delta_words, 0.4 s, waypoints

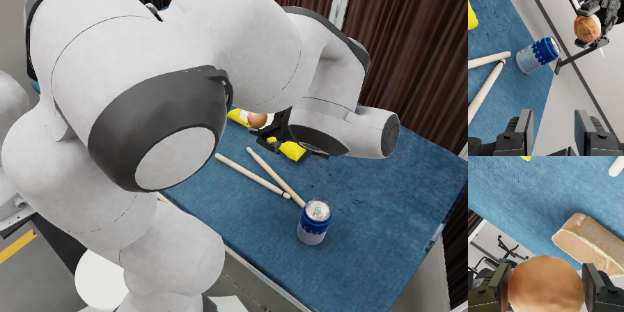R 58 669 634, -59 53 61, -34 53 -78, 45. L -151 693 814, 67 22 -71, -22 -85 -47, 28. Camera 889, 0 78 62, 100 0 0

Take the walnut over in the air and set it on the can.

R right 51 down 20 near 84 tipnear 23 cw 6 tipright 18 close 40 L left 71 down 30 away 4 tipaway 9 ccw 7 tipleft 30 close 1
